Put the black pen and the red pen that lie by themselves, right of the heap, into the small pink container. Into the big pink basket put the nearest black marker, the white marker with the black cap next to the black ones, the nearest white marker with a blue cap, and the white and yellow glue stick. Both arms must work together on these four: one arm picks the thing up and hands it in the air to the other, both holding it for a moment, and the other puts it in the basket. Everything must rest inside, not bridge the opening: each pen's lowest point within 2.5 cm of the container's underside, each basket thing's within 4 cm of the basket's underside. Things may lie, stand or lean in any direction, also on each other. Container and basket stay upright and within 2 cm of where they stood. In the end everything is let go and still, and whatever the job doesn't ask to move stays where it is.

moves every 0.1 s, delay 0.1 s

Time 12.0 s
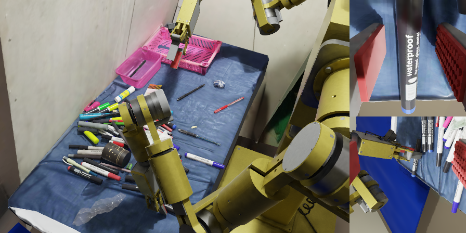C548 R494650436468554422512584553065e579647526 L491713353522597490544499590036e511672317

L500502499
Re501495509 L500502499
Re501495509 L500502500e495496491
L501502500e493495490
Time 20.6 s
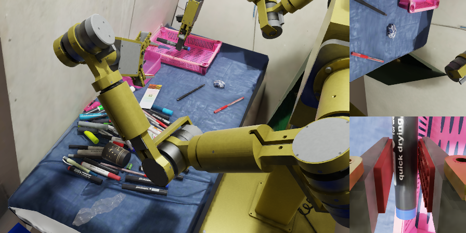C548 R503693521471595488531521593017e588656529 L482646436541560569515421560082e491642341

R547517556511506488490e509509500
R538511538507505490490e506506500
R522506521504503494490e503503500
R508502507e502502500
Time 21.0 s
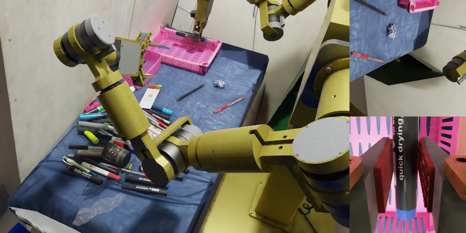C548 R521699543487599505540501592017e591659529 L482646436541560569515421560082e491642341

hold
hold
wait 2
L502520491494500501500e501504498
L507568465478501505500e505515493
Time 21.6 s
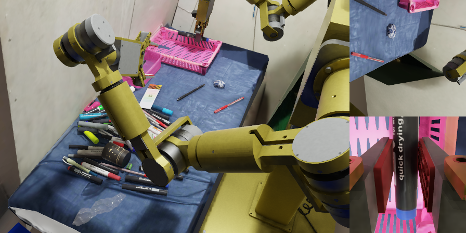C548 R522700544488599505540500592017e591659529 L482648436541561568515422561082e491643340

L512610430462502509500e510526487
L515621401454503511500e515534482
L515601391455503511500e517534481
L513568405463503510500e516529483
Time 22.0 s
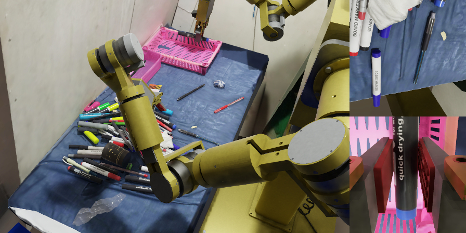C548 R522700544488599505540500592017e591659529 L486691402531593521525471593082e495652336

L509536440478502507500e512519489
L504513479493501503500e505508495
L502503496
hold
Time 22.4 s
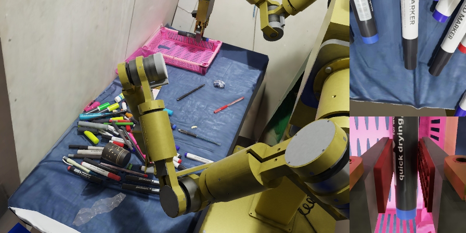C548 R522700544488599505540500592017e591659529 L489705381523597493528500596082e499660331

hold
hold
R500506498 L504502499499499499460
R500511496 L507505498499499499460
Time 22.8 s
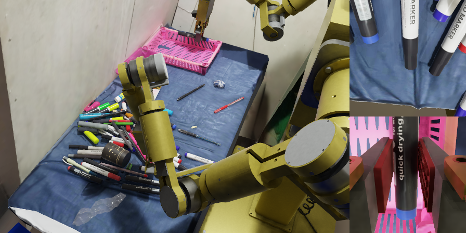C548 R523700544488599505540500591017e591659529 L489705380523597493528500596078e500660331

R500513495e511505509 L507507498500499500460
R500514496e512504513 L508507498500498500477
R502514500500500500490 L507508498
R501513499 L505509498e501504491
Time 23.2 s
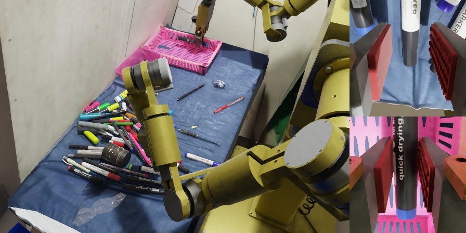C548 R523706542488599505541500591017e595661532 L493708380524597493526500597028e502663330

R501511499 L504509498e500502491
R501510500e509501511 L502509498
R500509500e509499513 L502508500
R501507502 L502507499
